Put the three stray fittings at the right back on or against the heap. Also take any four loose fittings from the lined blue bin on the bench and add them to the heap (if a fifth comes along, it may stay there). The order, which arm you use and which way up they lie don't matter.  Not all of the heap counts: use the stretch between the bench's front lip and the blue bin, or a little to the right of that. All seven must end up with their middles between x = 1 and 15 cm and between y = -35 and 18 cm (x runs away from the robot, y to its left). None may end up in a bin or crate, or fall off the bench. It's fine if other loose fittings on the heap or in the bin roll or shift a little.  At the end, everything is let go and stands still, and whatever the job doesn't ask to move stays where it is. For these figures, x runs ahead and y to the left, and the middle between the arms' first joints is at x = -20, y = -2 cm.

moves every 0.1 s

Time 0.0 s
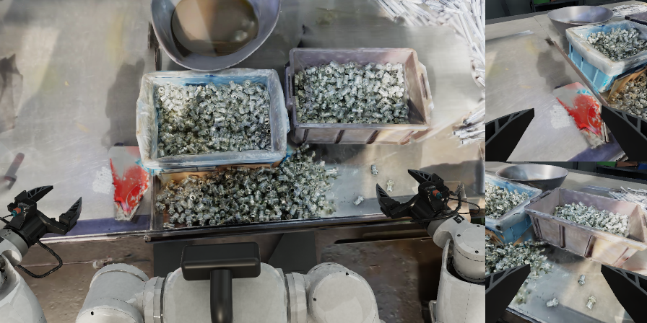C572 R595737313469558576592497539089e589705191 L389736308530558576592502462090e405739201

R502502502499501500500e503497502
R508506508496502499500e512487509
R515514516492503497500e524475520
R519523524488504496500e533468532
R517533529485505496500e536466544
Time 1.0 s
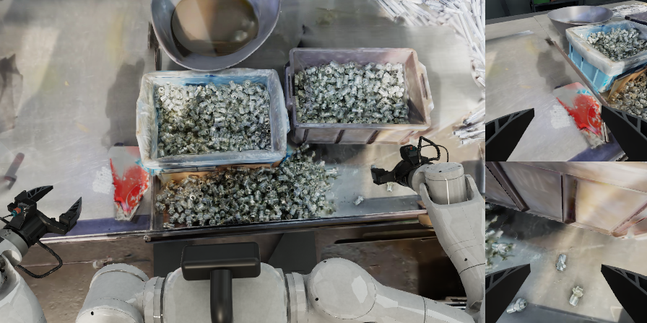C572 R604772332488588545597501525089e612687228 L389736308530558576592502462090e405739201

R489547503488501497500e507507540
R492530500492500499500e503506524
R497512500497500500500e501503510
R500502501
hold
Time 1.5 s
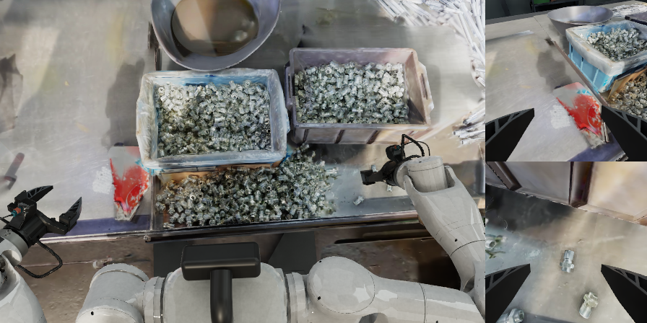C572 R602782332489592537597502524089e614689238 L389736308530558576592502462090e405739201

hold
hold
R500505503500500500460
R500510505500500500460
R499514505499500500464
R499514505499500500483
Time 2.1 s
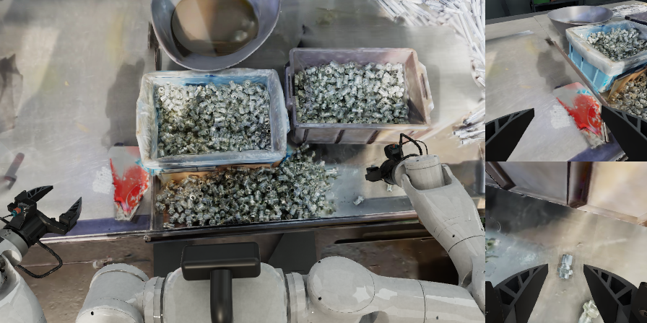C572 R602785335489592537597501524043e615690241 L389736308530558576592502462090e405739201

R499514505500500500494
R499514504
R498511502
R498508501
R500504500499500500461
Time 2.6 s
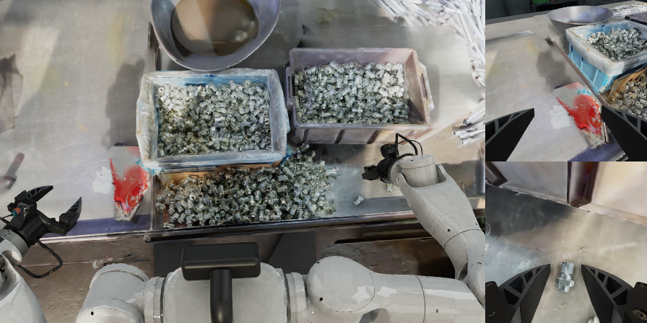C572 R601790337490592538597501524032e615692244 L389736308530558576592502462090e405739201

R500502499499500500461
R500501500500500500476
R499501500500500500481
R499501500500500500481
R499501499499500500481
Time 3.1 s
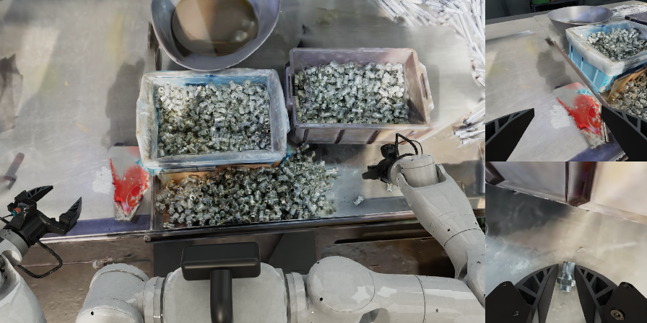C572 R602790337490592537597501524020e615692244 L389736308530558576592502462090e405739201

R499498499
R500494499
R499488499
R500485499
R500484499
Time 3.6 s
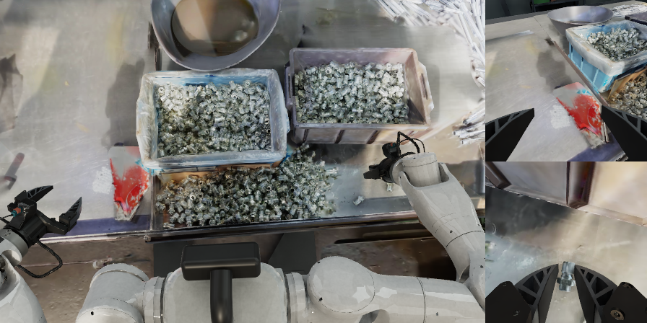C572 R602786336490593536597501524020e615691243 L389736308530558576592502462090e405739201

R500484498
R500484498
R500484499
R501484499
R501484499
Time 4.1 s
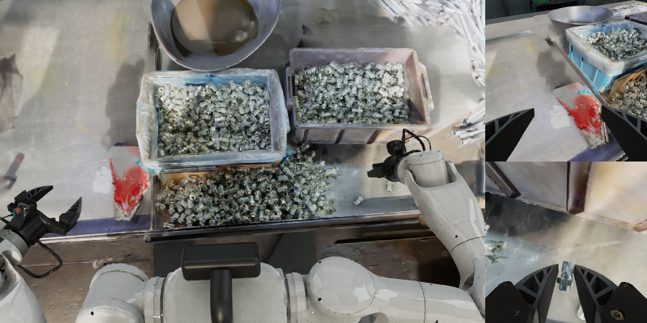C572 R602779334490593536597501524020e614690239 L389736308530558576592502462090e405739201

R500490499
R499496500
hold
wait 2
R496499500500499501490e500499499
R483497498500499503490e500496500
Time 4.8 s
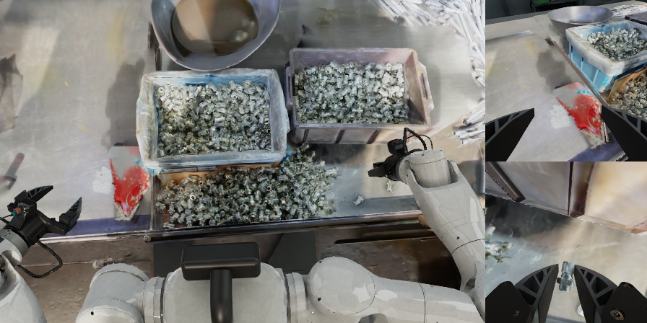C572 R600777334489592537597502524020e614689238 L389736308530558576592502462090e405739201

R465495495500499505490e500492501
R450494490498498506490e499490503
R440494482496496507490e499488505
R434495474494495507490e499487506
R432496466492495506490e498487508
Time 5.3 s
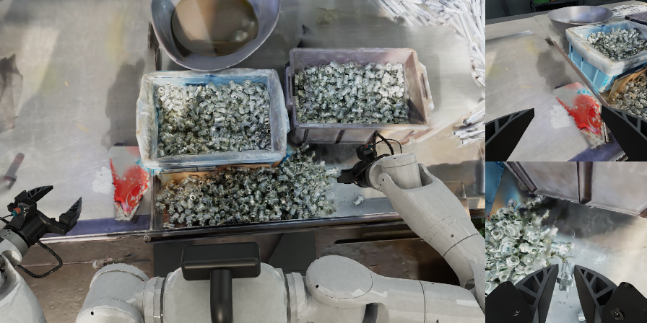C572 R572774326476592530595516527020e614683240 L389736308530558576592502462090e405739201

R434497459491495506490e498487509
R441497455490495505490e498488509
R452498456490495504490e498491509
R464498463492495503490e499493508
R480499476495497501490e499496506
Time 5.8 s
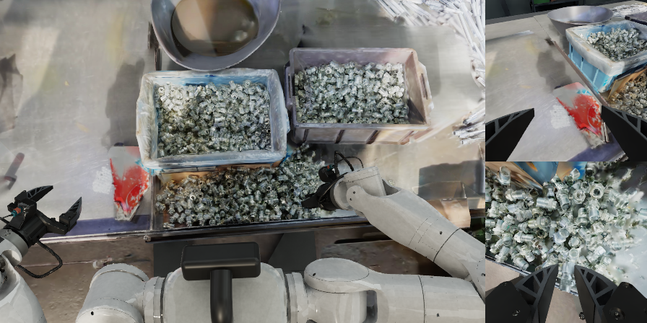C572 R547772307467593513591528530020e613679244 L389736308530558576592502462090e405739201

R492500491e500499503
R498500499
hold
hold
hold
R499507499
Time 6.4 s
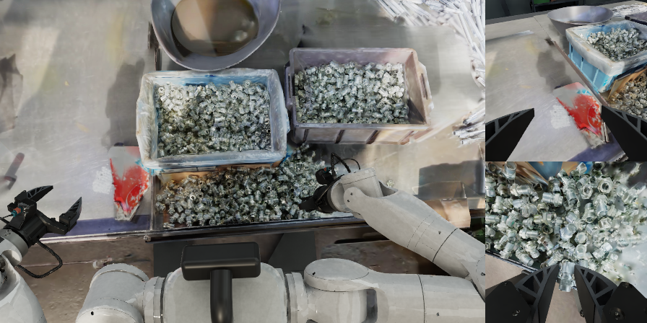C572 R545773306467594512591528531020e613678245 L389736308530558576592502462090e405739201

R498512500
R499511499
R499510499
R499511500
R499508499
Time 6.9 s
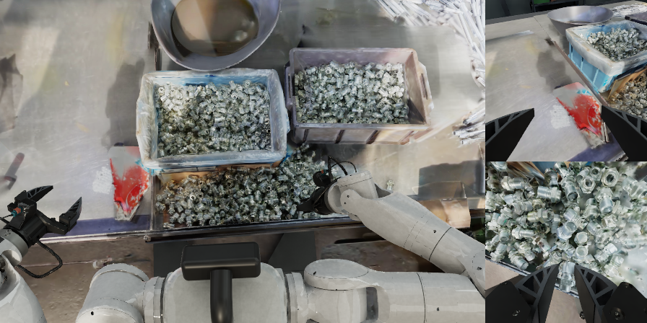C572 R545778305467594512591528531020e614682247 L389736308530558576592502462090e405739201

R499507499
R500508500
R500508500
R500504500499500500515
R500502500499500500515
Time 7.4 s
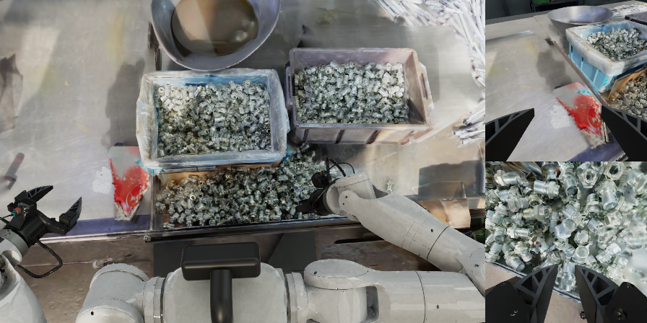C572 R544780305467594511591529531027e614684248 L389736308530558576592502462090e405739201

R500501501500500500512
hold
hold
hold
hold
R501494500
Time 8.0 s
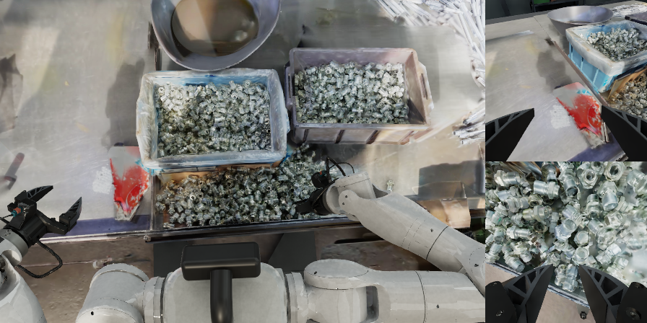C572 R544780305467594511591529531033e614684248 L389736308530558576592502462090e405739201

R500488500
R500484500
R500484500e497482497
R501484501e497482498
R501491500
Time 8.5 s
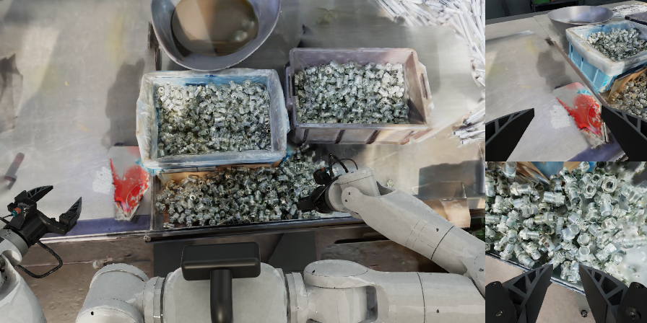C572 R544773306467594511591529531033e613678247 L389736308530558576592502462090e405739201

R500497499
hold
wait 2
R507502503500502499500e500498500
R525508513498507497500e499496502
R551516523497514493500e498493505
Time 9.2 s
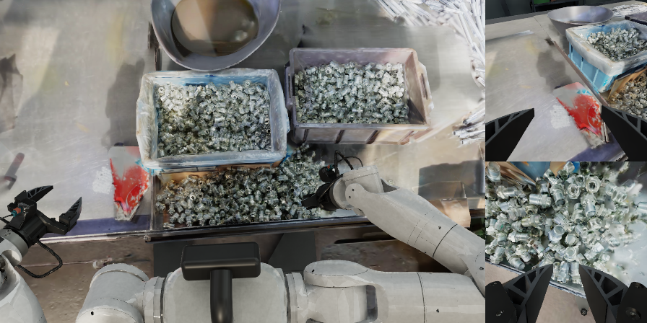C572 R551775309470595512594526524033e613677247 L389736308530558576592502462090e405739201

R574520530496518490500e497491506
R590520530496521488500e497490509
R599516528496522486500e496490510
R598511522497521486500e496491512
R589505517498518487500e496492511
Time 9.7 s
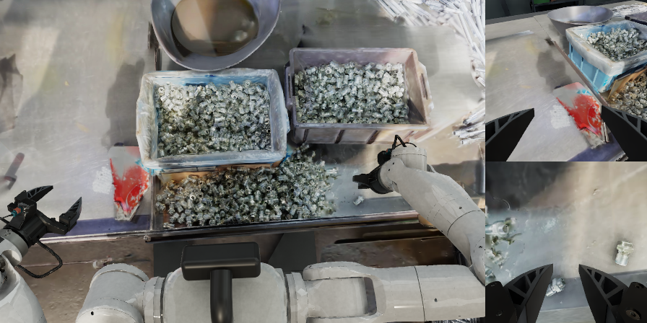C572 R597783321496599511599506487033e611672252 L389736308530558576592502462090e405739201

R570500511499513490500e497494509
R544498506500508494500e498496506
R518499502500503497500e499498502
R504500501
hold
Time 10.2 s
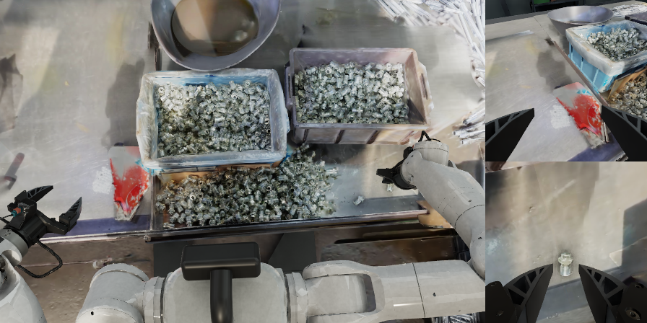C572 R612783323505599511597498478033e611671254 L389736308530558576592502462090e405739201

hold
hold
R501505500
R501510500
R501512500
R500511501
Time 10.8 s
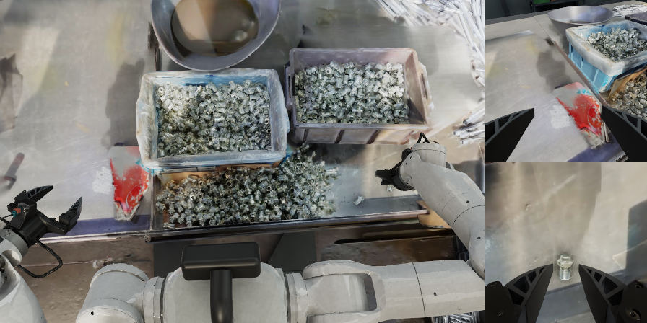C572 R612786323505599510598498478033e611674254 L389736308530558576592502462090e405739201

R501511501e500504506
R501511501e500503507
R502508500
R500505502
R500503501500501500467
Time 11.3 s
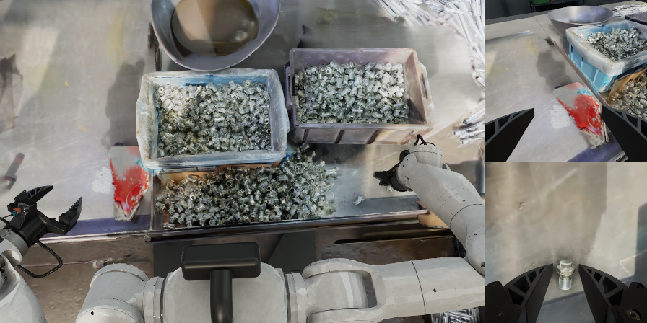C572 R612790323505599510597498478026e612676256 L389736308530558576592502462090e405739201

R501501500500500500467
R501500500500500500482
R501500500500500500487
R501500500500500500487
R500500500500500500487
R500497499
R500493499
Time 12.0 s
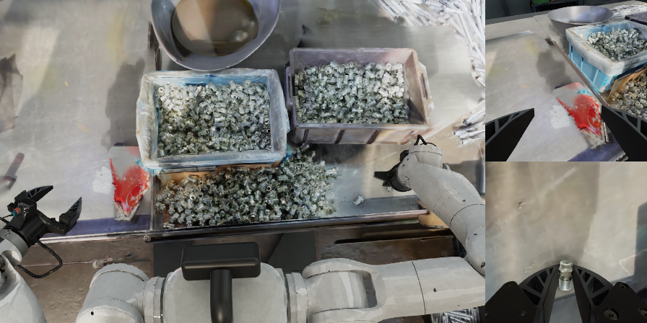C572 R613790323505599510597498478014e612676256 L389736308530558576592502462090e405739201

R500488500e494482504
R500486500e493479505
R501485498
R500486498
R500485499
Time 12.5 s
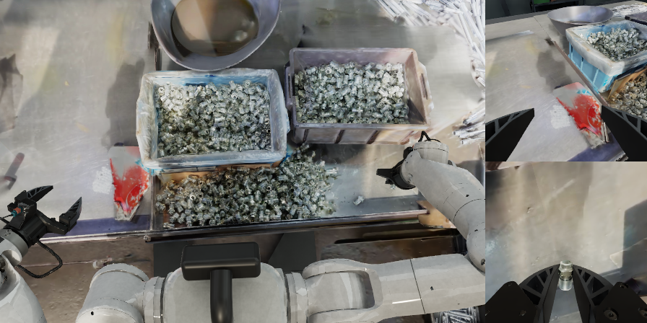C572 R612783323505599511597498478014e609667257 L389736308530558576592502462090e405739201

R500485499
R500484499
R500484499e491481502
R500491499e492485504
R502497499
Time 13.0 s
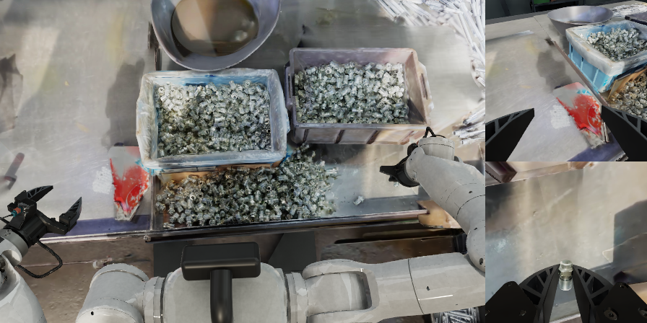C572 R612777323505599511597498478014e606661257 L389736308530558576592502462090e405739201

R500501498
hold
hold
R495498502500497500490e498498501
R482493510502489499490e495492506
R463488519504479498490e489486511
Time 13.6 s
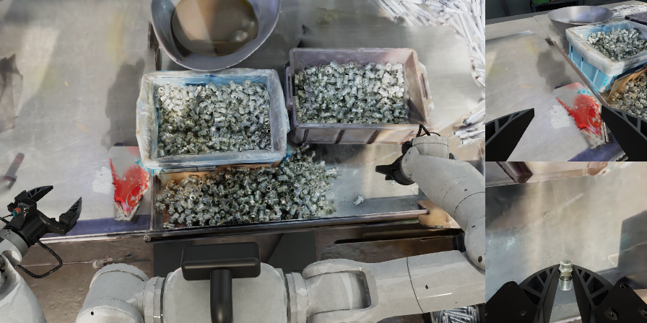C572 R607775326505599513599497489014e604659259 L389736308530558576592502462090e405739201

R443485521504469498490e484481517
R424487516503460499490e479479522
R409491504501454500490e474478526
R401497485498450501490e471480528
R402503466495449501490e470484529
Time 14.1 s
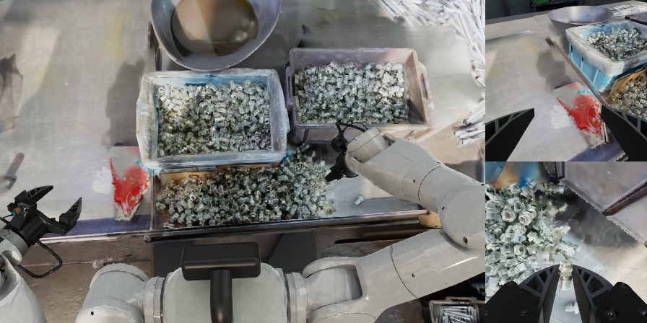C572 R565771328492599515578496563014e593649271 L389736308530558576592502462090e405739201

R413507451493452502490e471488528
R430507445491458502490e474492524
R452505450492467501490e479495519
R472503468495480501490e487497511
R490501486498492501490e495499505
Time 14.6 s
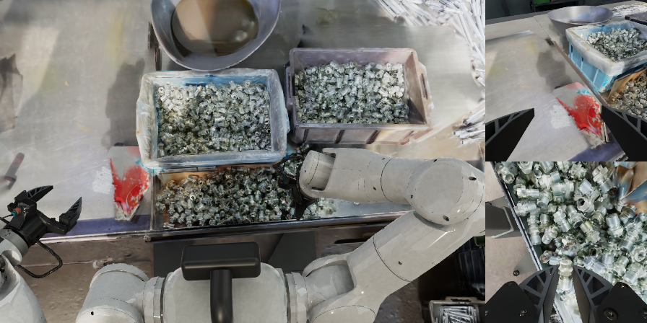C572 R538774308485599497531507595014e583646281 L389736308530558576592502462090e405739201

R498500497
hold
hold
hold
R499506500
R498511499
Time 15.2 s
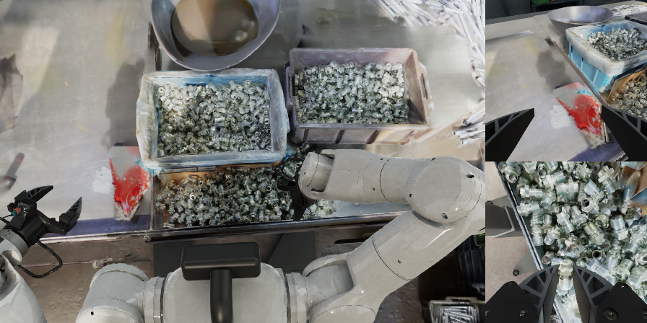C572 R537775307485599497530507595014e583646282 L389736308530558576592502462090e405739201

R499508500
R499507501
R498509502
R498506501
R499505501
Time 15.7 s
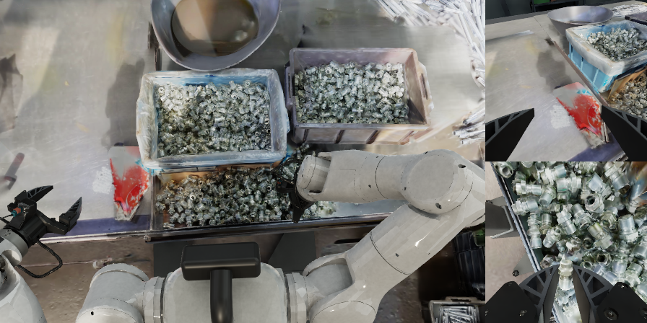C572 R537779307485599497530508595014e582649286 L389736308530558576592502462090e405739201

R499507502
R499506501
R499502501500500500521
R499500502500500500521
R500500502500500500515
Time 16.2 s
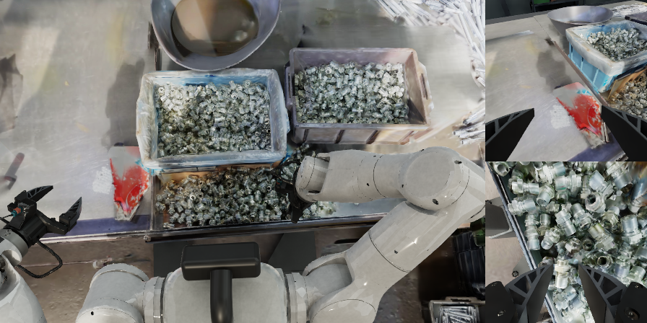C572 R536780307485599497530508595033e582650287 L389736308530558576592502462090e405739201

hold
hold
hold
hold
R500494501
R500488501
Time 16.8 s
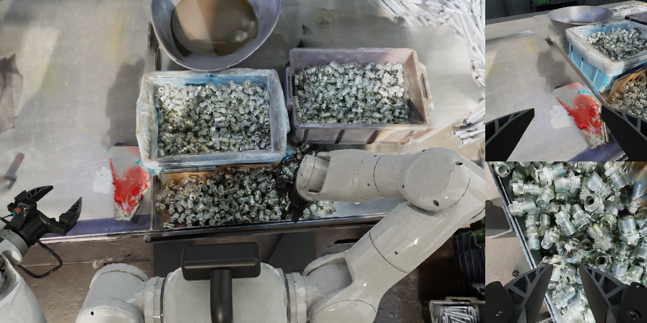C572 R536779307485599496530508595033e582649286 L389736308530558576592502462090e405739201

R500485500
R500486499
R500486499
R500491499
R499497499
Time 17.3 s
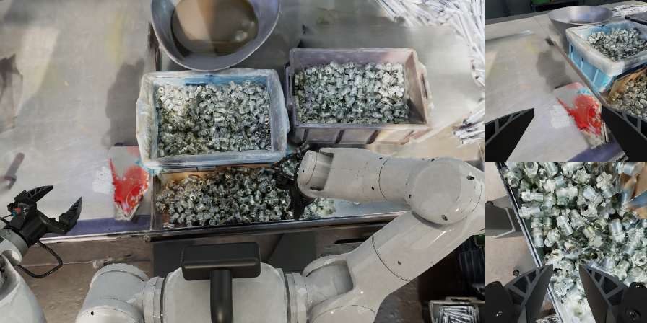C572 R537773308485599497530507595033e582645281 L389736308530558576592502462090e405739201

R499500498
R500500498
R500500498
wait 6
R500500501e500500500
R502500505501499500500e502501498
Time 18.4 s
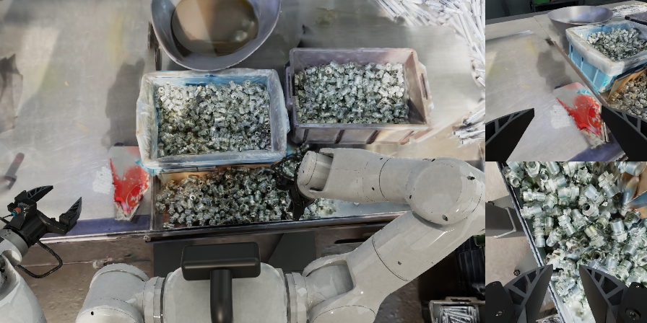C572 R537773308485599497529508595033e583646281 L389736308530558576592502462090e405739201

R506499510503497501500e506501496
R509499514504495502500e509502493
R512499516505494503500e511503491
R516499517506493503500e513504489
R520500517505492502500e515506488
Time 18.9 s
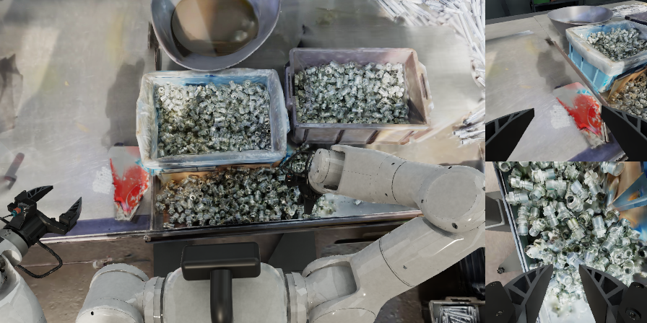C572 R543773314482598503517500599033e588647277 L389736308530558576592502462090e405739201

R524501516505491501500e516507488
R527502514505490500500e516508487
R531503510504489499500e517509486
R534505506503489498500e517510486
R536507503502488496500e516511487
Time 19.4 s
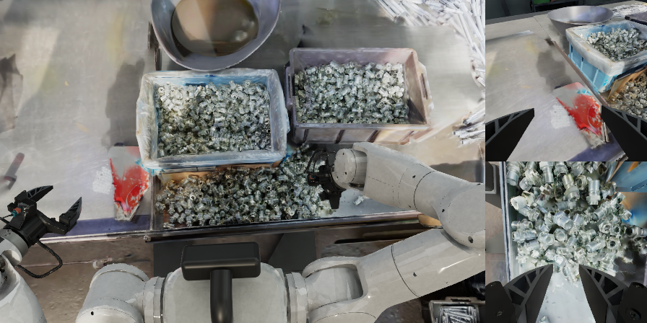C572 R559775319483598506494493600033e596652270 L389736308530558576592502462090e405739201

R537509499501488495500e515512487
R538510497500488495500e514512488
R538511494499489495500e513512488
R536511493498490494500e512512489
R533510491498491494500e510511491
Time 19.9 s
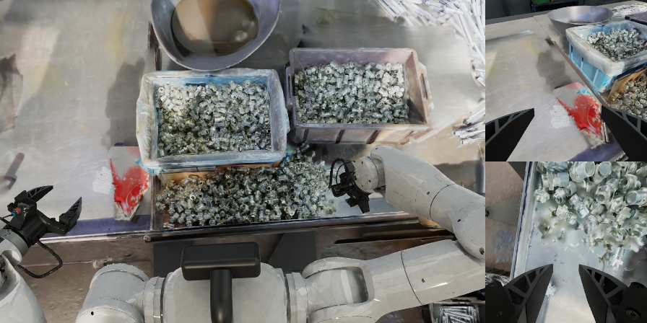C572 R578780315493600502471496596033e602658264 L389736308530558576592502462090e405739201

R529509492498492495500e508509492
R525507493498494495500e507508494
R519505495498496496500e505507496
R510503497499497498500e503504498
R504501499e501502499
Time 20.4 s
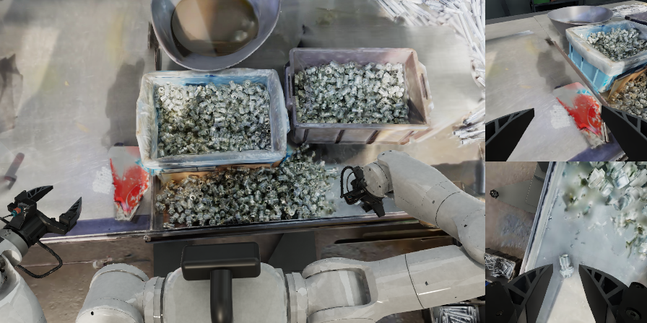C572 R587783312500600499462501592033e605661261 L389736308530558576592502462090e405739201

R501500500
hold
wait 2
R500505500500500500506
R500509501500500500506
R500511501
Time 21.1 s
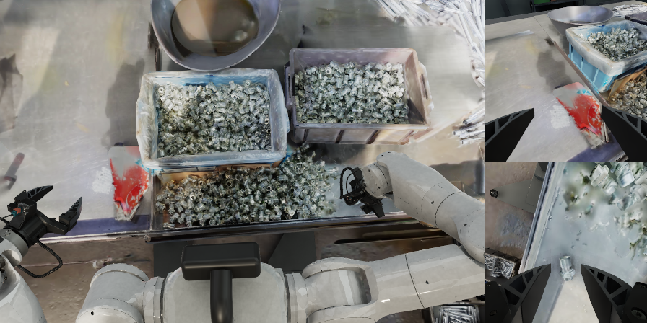C572 R587785312500600499462501592039e606663262 L389736308530558576592502462090e405739201

R500511502
R500511501
R501511501
R501508501
R500506501
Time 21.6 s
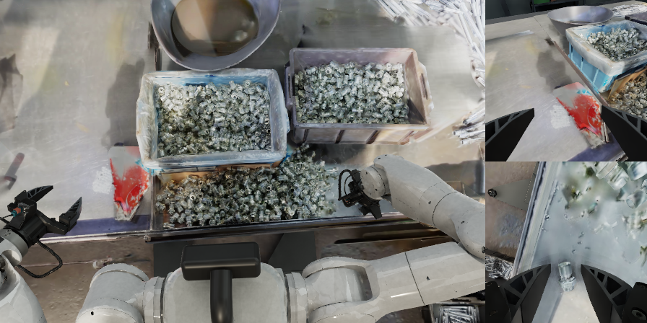C572 R587790312500600499462501592039e607667264 L389736308530558576592502462090e405739201

R500503502500500500461
R500501501500500500461
R501500501500500500477
R501500500500500500486
R501500500500501500486
R501500500500501500486
R501497500
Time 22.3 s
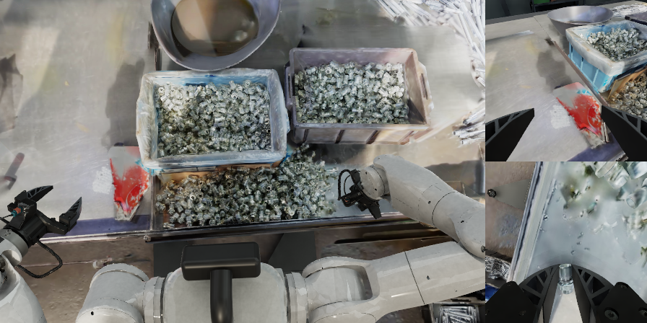C572 R587790312499600499462501593015e607667264 L389736308530558576592502462090e405739201

R501493501
R500488501
R500486500
R501485500
R501485500
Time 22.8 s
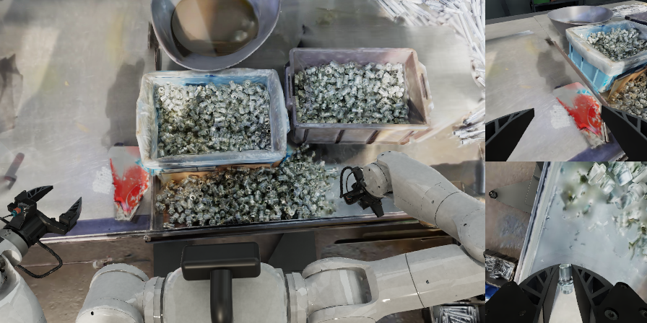C572 R587784313499600499462501593015e606663262 L389736308530558576592502462090e405739201

R501485500
R501485500
R501485500
R501485500
R501491500
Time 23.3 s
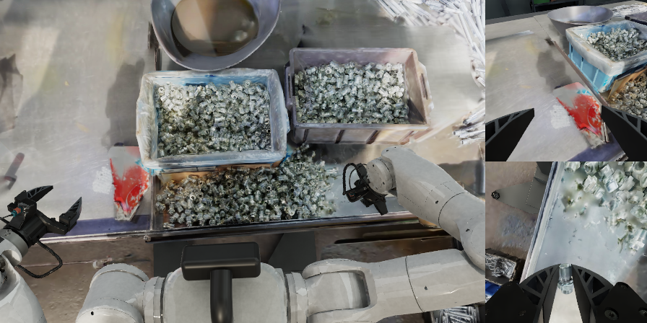C572 R587777313499600499462501593015e604658259 L389736308530558576592502462090e405739201

R501496500
hold
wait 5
R497499501e499498502
R489496504501501501490e495495505
R479492509502503502490e491490509
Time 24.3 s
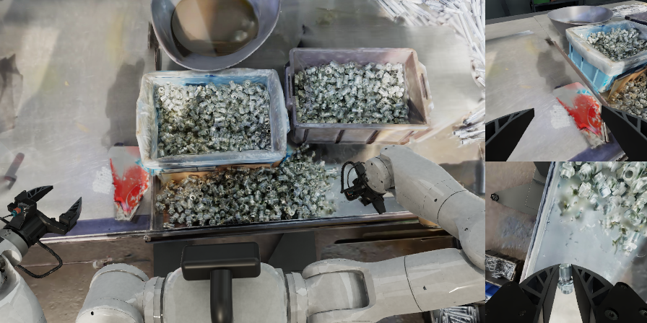C572 R584776314498600499464500593015e602655261 L389736308530558576592502462090e405739201

R469489513503504503490e486486514
R460488513503504503490e481483519
R452489510501504503490e477483523
R446492505500504503490e474484526
R443496499499503503490e471486528
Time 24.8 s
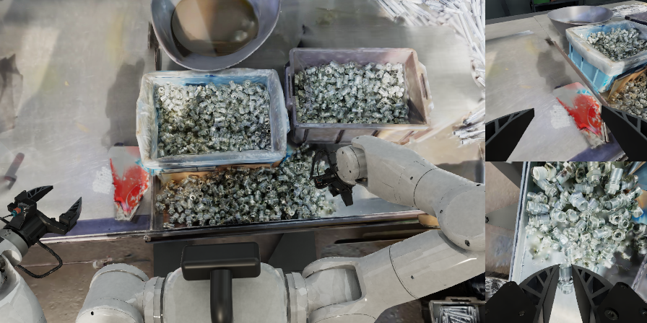C572 R560770319491600502475495597015e591648271 L389736308530558576592502462090e405739201

R443500491497502502490e469489529
R445503484495502501490e469492529
R449505478494501500490e470495527
R457507475495500499490e472498524
R465507475495500499490e476499520
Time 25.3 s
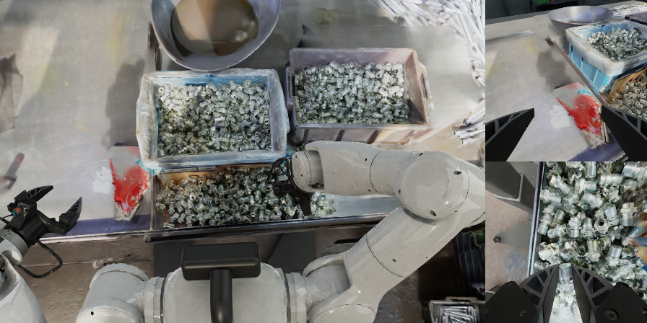C572 R535772310490599494480504598015e578644284 L389736308530558576592502462090e405739201

R475505478495500499490e482501515
R486503487e489501509
R494502495e495501504
R498501499
hold
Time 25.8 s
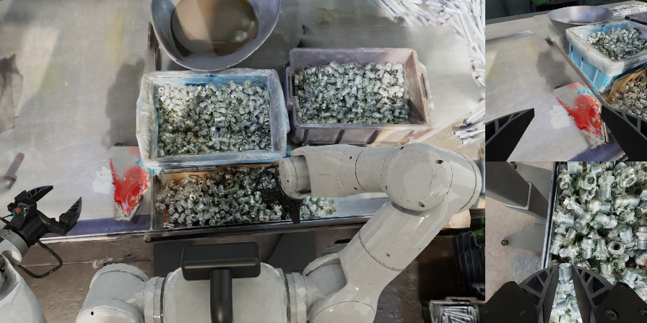C572 R529773305491599491480507598015e573644288 L389736308530558576592502462090e405739201

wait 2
R499503500
R499505500
R500505500
R500504501
R499504502
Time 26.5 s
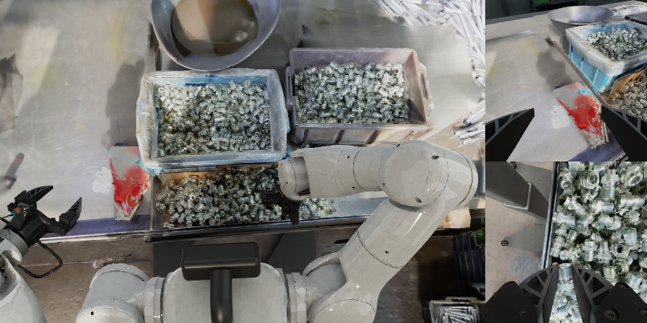C572 R529775305491599491479507598015e573645290 L389736308530558576592502462090e405739201

R499503502
R500502502
R500503501
R500503501
R500503501
